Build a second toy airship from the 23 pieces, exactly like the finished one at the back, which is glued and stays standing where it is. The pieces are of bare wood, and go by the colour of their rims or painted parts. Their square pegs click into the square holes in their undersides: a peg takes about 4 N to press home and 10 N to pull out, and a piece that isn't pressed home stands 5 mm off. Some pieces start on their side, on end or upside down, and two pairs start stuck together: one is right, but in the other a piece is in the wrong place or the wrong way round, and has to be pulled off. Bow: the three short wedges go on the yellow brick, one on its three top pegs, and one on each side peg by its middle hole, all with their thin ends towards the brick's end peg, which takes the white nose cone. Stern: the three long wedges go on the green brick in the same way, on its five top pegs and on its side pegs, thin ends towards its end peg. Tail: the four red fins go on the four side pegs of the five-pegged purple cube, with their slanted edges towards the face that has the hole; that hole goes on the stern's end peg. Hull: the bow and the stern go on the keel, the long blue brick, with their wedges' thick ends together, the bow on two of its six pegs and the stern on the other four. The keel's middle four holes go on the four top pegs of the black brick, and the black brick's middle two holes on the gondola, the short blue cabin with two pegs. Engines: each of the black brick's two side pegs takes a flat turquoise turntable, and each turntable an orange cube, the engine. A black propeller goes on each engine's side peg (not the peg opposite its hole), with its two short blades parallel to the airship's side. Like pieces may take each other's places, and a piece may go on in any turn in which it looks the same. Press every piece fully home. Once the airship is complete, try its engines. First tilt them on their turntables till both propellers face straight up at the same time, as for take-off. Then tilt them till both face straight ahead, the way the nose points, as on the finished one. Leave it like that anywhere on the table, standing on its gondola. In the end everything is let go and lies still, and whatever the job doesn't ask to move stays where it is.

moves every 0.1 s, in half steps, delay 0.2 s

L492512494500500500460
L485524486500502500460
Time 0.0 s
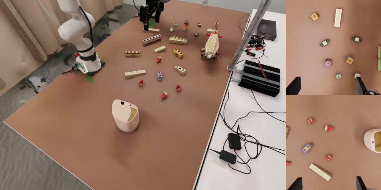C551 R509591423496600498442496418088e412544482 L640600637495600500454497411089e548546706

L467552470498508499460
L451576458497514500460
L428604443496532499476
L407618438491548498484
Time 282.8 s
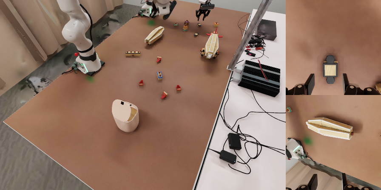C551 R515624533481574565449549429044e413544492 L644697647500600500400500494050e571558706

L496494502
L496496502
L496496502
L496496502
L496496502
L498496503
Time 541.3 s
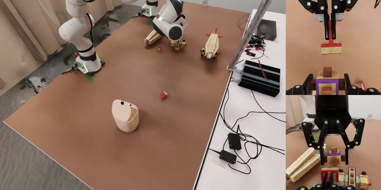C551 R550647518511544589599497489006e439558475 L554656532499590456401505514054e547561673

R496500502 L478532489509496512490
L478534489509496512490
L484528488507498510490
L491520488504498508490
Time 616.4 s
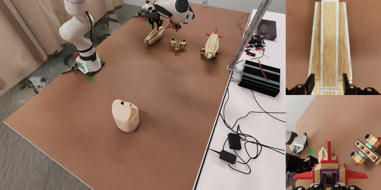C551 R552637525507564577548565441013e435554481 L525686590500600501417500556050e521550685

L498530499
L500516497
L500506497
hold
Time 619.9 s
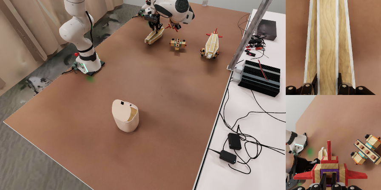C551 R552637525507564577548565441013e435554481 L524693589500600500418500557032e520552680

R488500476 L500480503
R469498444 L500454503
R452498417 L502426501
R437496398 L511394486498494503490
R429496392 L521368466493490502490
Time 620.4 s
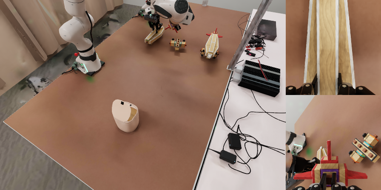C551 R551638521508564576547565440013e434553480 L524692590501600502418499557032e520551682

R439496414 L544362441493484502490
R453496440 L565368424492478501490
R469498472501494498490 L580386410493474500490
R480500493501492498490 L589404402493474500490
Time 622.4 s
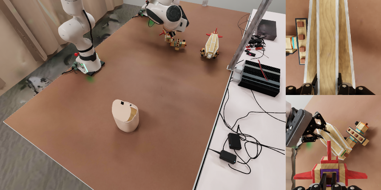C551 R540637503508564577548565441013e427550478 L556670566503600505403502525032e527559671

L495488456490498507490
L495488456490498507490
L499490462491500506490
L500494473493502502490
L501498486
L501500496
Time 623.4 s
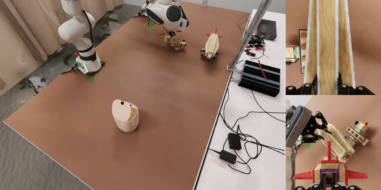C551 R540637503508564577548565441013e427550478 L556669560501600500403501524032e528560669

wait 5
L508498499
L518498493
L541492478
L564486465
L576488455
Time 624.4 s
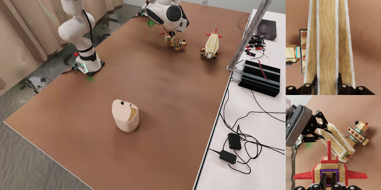C551 R540637503508564577548565441013e427550478 L557669560501600500403501525032e528560669

L582492451
L565510456506500502490
L546522462506500502490
L523532472506500502490
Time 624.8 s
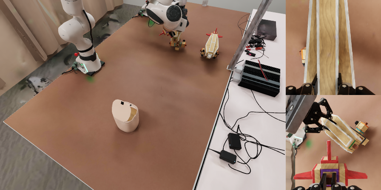C551 R540637503508564577548565441013e427550478 L568666555501600498403501525032e532563666

L506532482506500502490
L497526490
L496518495
L500510497
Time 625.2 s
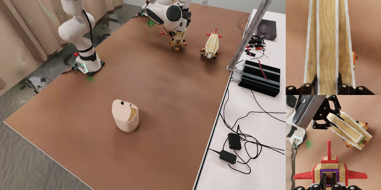C551 R540637503508564577548565441013e427550478 L573670552500600499403501525032e534568661

L501504498
hold
hold
hold
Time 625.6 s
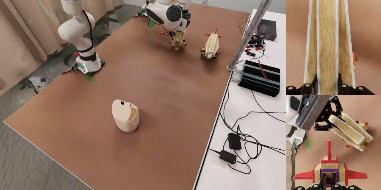C551 R540637503508564577548565441013e427550478 L572671551500600499403500525032e534569660

L500504500
hold
hold
hold
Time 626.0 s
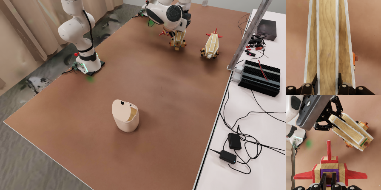C551 R540637503508564577548565441013e427550478 L573671551500600501403500525032e535570660

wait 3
L499502502
L500504503
L500506503
L499508502
L499510502
L499510502
L499510502
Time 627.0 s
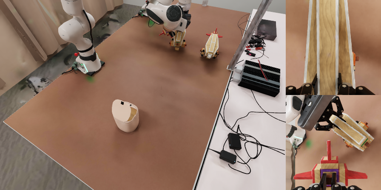C551 R540637503508564577548565441013e427550478 L573672551500600501403499525032e535570659

L500508500
L500508500
L500508500
L498508499
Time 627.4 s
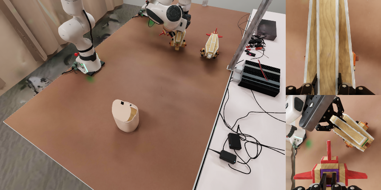C551 R540637503508564577548565441013e427550478 L573673551500600501403499524032e535571659

L498508499
L498508499
L501506498
L501506498
L501506498
L500506497
L500506497
L500506500
L499506502
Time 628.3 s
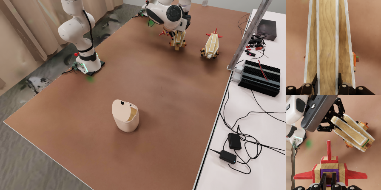C551 R540637503508564577548565441013e427550478 L573674551500600501403499525032e535571659

L500508503
L499510502
L499508502
L499506502
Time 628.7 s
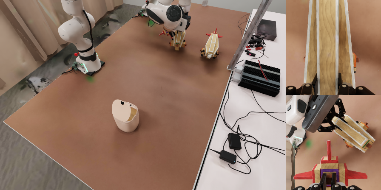C551 R540637503508564577548565441013e427550478 L573675551500600501403499525032e535571658

L499504502
hold
hold
hold
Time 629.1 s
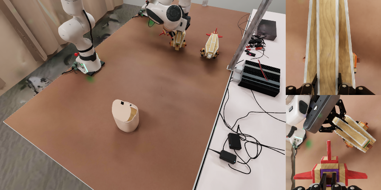C551 R540637503508564577548565441013e427550478 L573676551500600501403499525032e535572658

hold
hold
hold
hold
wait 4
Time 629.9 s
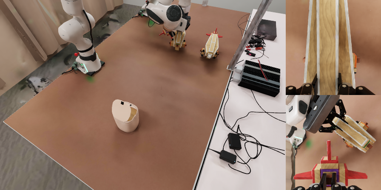C551 R540637503508564577548565441013e427550478 L573676551500600501403500524032e535571658

hold
L499510504
L498518503
L498528506503500500490
L498538509
L497546510506500499490
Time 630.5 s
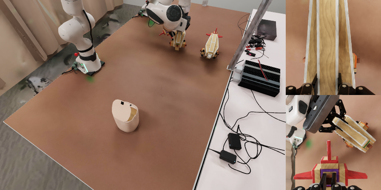C551 R540637503508564577548565441013e427550478 L573676551500600500403500524032e535571659

L498554513506500499490
L496560515507500500490
L496566515508500499490
L497570518510500500490
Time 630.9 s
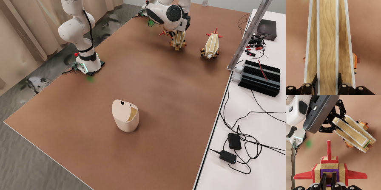C551 R540637503508564577548565441013e427550478 L573676551500600500403500524032e535571659

L497574518510500500490
L497574518510500500490
L497572518510500500490
L498568519510500500490
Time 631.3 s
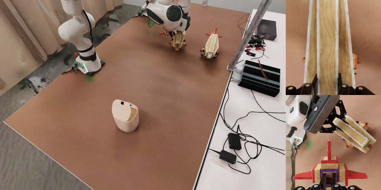C551 R540637503508564577548565441013e427550478 L573677551500600500403500524032e535571659

L498568519510500500490
L498552516510500500490
L499536512507500500490
L500522507506500499490
L501506506503500500490
L501508506
L501508506
L501508506
L499508504
L499508504
L501508506
L501508506
L499508504
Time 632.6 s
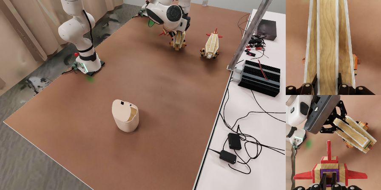C551 R540637503508564577548565441013e427550478 L573677551500600499403500524032e535571659

L499508504
L501508506
L501506506
L501506506
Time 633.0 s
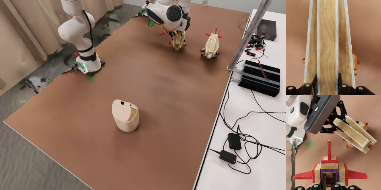C551 R540637503508564577548565441013e427550478 L572677551500600499403500525032e536571659

L501506506
R504512498502500501490 L500504503
R509524494 L499500502500500500490
R521554486512508507490
R531580476524516511490
R545610464543530520490
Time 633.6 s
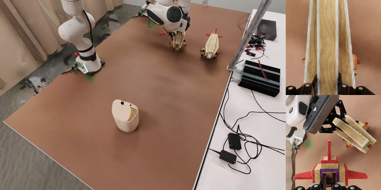C551 R540639503508563577548565441013e429551477 L572677551500600499403500525032e536571659

R556628455561540526490
R564638448573542530490
R569638444580542533490
R571624458585536534490
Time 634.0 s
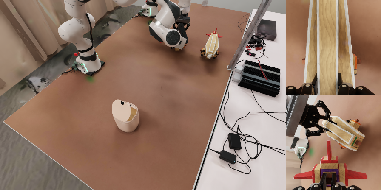C551 R544655498512551585532579448013e438560469 L572677551500600499403500525032e536571659

R576610469586534535490
R573576502572526527490
R570544533558518519490
R560502547537512508490
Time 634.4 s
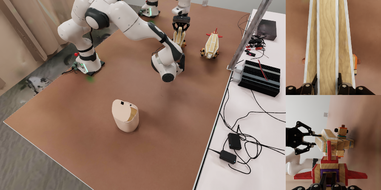C551 R551679493522520596506597478013e452583453 L572677551500600499403500525032e536571659

R550472547522508501490
R538456533511506498490
R529456522507506498490
R521462508504508498490
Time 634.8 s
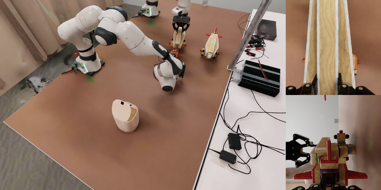C551 R557687500525504597499600496013e458600449 L572677551500600499403500525032e536571659

R517468500504508498490
R514472495504508498490
R514472495504508498490
R512472497504508498490
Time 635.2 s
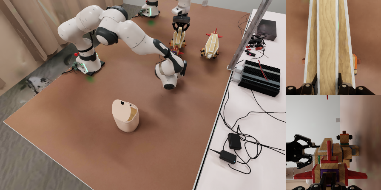C551 R558686502524503597499600497013e458600450 L572677551500600499403500525032e536571659

R512472497504508498490
R510476497503506500490
R503482500
R497488500
R494496501
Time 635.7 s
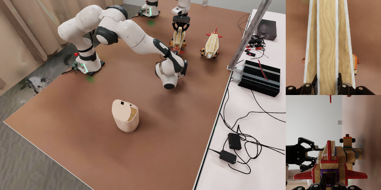C551 R560683501526502596500600498013e458599450 L572677551500600499403500525032e536571659

R492500501
R493500500
R496500499
hold
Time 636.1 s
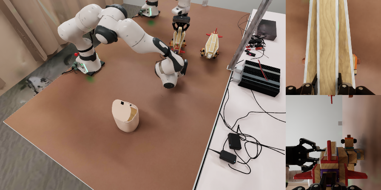C551 R560682502527502596500600498013e458598450 L572677551500600499403500525032e536571659

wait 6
R502498507500498497490
R505496514500494497490
R506496519500494497490
R506498522
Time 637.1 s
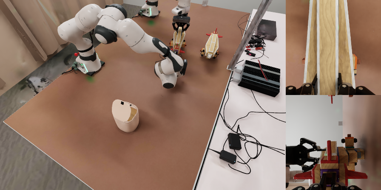C551 R560682502527501596499600499013e457598450 L572677551500600499403500525032e536571659

R507502520
R507506518
R508508516
R508508513
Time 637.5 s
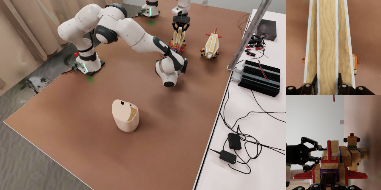C551 R560680504526500597500600500013e458598451 L572677551500600499403500525032e536571659

R507508510
R507506510
R507506508
R507506508
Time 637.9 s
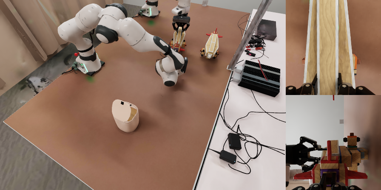C551 R560681506526501597500600499013e458597451 L572677551500600499403500525032e536571659

R507506508
R507506508
R507506508
R507508508
R507506508
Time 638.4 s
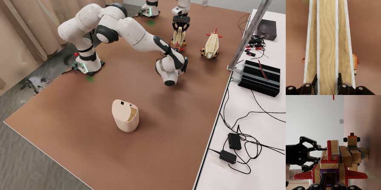C551 R561681507525501597500600499013e458597451 L572677551500600499403500525032e536571659

R506506505
R506504502
R506504499
R507504498
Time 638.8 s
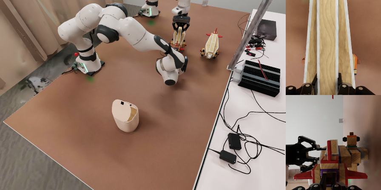C551 R561681508525501597500600498013e459597452 L572677551500600499403500525032e536571659

R506504499
R507504500
R507504500
R506504502
R508504503
R508504506
R508504509
R508504509
R507504510
R507504510
R507504510
R507504510
R506504509
R506504509
R504506508
R502504507 L500500497
L499500494
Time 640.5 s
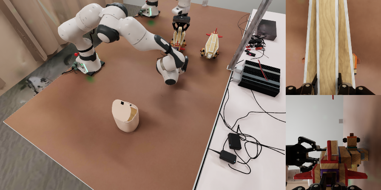C551 R562681509525502597500600498013e459598453 L572677551500600500403500524032e536571659

R498502493 L499500494
R496502489 L499500494
R496500489 L501500496
R498500499 L501500496
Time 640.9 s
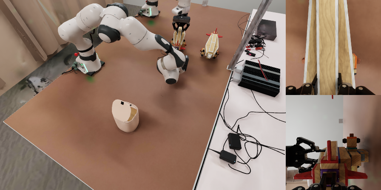C551 R562681511525502597500600498013e460598454 L572677551500600500403500524032e536571659

R501500508500498500490 L501500496
R502500514 L501500496
R503502520501498498490 L501500496
R504502525 L501500496
R504502528503496500490 L501500496
R504504531 L501500496
R504504531 L501500496
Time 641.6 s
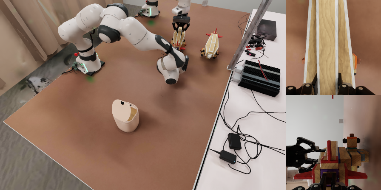C551 R562681511525501597501600499013e460598453 L572677551500600500403500525032e536571659

R504502531 L499500494
R504502531 L499500494
R504502531 L499500494
R504502531 L499500494
R503500520 L499500494
R502498511 L499500494
R501496498497498500490 L499500494
R500494487494500501490 L501500496
R499494482 L501500496
R498492473494500501490 L501500496
R498492473494500501490 L501500496
R496492475494500501490 L501500496
R498492483
R500494493
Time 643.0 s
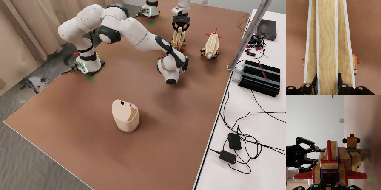C551 R563682511525501597501600499013e460599453 L572677551500600500403500525032e535571659

R499494494
R499494492
R499494492
R499494494
R499494494
R499494492
R499494494
R499494494
R499494494
R498494496
R497496498
R496496499
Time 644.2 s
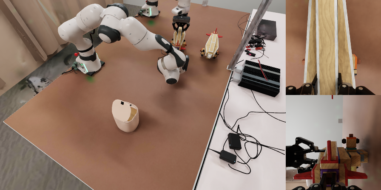C551 R563682510525503597501600497013e460598454 L572677551500600499403500525032e535571659

R496498499
R496498499
R496498499
R496498499
R496498499
R496498499
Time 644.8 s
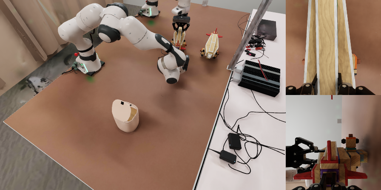C551 R563681510525504597501600496013e460598454 L572677550500600499403501525032e535571659

R496498499
R496498499
R497498500
L502500504
L502500504
L502500504
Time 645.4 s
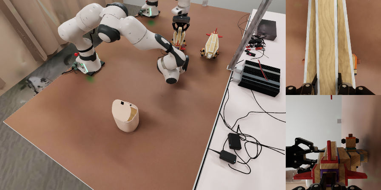C551 R563681510525503597500600496013e460598453 L572677550500600499403500525032e535571659

R502500501 L502500504
R503502502 L502500504
R503502502502498501514 L502500504
R503502502502498501512 L502500504
R503502502502498501512 L501500506
R503502502 L501500506
R502502507 L501500506
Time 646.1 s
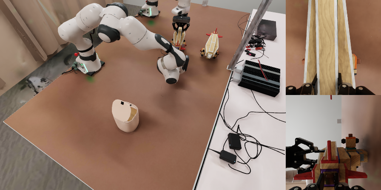C551 R563681510525503597500600497024e460598453 L572677550500600499403500525032e536571659

R504504508 L501500506
R504504508 L501500506
R504506505 L499500504
R505506504 L499500504
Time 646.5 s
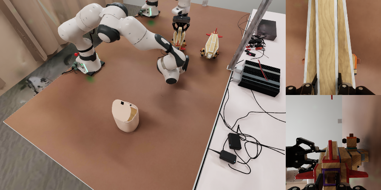C551 R563681510525503597499600497025e459598453 L572677550500600499403500525032e536571659

R505508504 L499500504
R503508502 L499500504
R504508501 L499500504
R501508498
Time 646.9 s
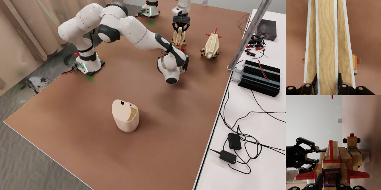C551 R563681510524503597500600497025e460598453 L572677550500600499403500525032e536571659

R500506497 L500500503500500500514
R500504497 L500500503500500500513
L500500503500500500513
L502498501500500500507
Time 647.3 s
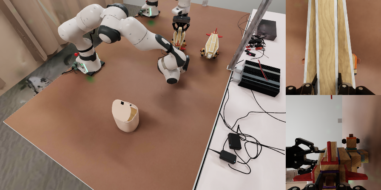C551 R563681511524503597500600497025e460599454 L572677551500600499403500525035e536571659

L504492488
L505488484494500498500
L505488484494500498500
L505488484494500498500
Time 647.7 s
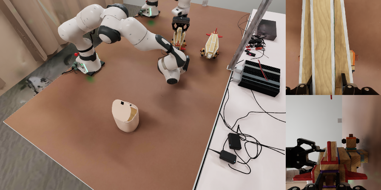C551 R563682510524503597500600497025e460599454 L572679553499600502403498525045e536571659

L504490488
L502492494
L500494497
hold
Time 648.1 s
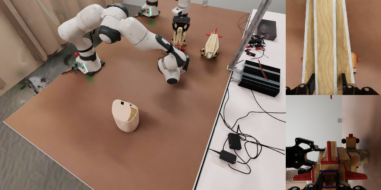C551 R563682510524503597500600497025e460599454 L572678551499600500403500525045e536571659

hold
L500502497
L499502494503498500500
L499504492
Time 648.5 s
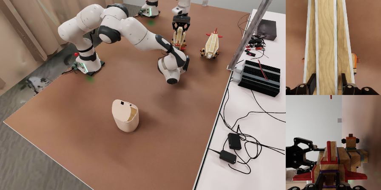C551 R563682510524503597500600497025e460599454 L572677551500600499403500525045e536571659

L500504487503496500500
L498506489
L498510489504496501500
L499512492504496501500
L498512493504496501500
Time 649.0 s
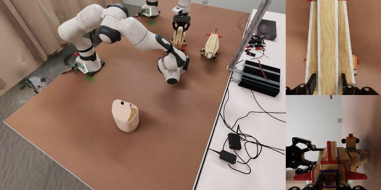C551 R563682510524503597500600497025e460599454 L573676550500600498403500524045e536571659

L498512496
L498512496
L498512496
L498510496
